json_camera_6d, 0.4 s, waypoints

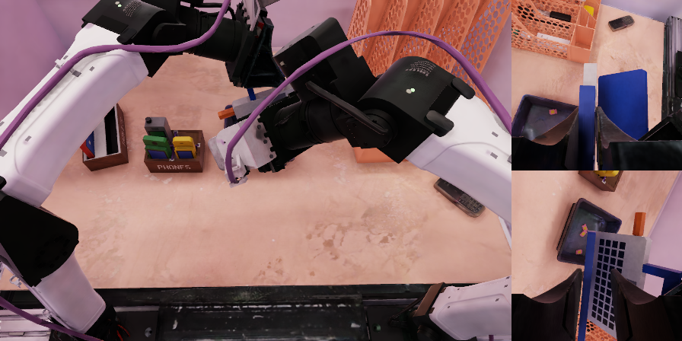R 19 -61 515, -59 10 80, -39 -90 -18, 28. L 37 -156 519, 90 6 42, 22 77 -59, 14. Camera 701, 0 -48 -88
{"right": {"position": [0.019, -0.061, 0.515], "rotation": [-0.707, 0.419, -0.570, -0.392, -0.903, -0.176], "gripper": 0.028}, "left": {"position": [0.037, -0.156, 0.519], "rotation": [0.363, -0.630, -0.687, 0.223, 0.774, -0.592], "gripper": 0.014}}

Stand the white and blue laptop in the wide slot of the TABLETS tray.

{"right": {"position": [0.032, -0.058, 0.516], "rotation": [-0.727, 0.409, -0.552, -0.399, -0.905, -0.145], "gripper": 0.028}, "left": {"position": [0.034, -0.155, 0.510], "rotation": [0.350, -0.623, -0.700, 0.212, 0.780, -0.588], "gripper": 0.000}}
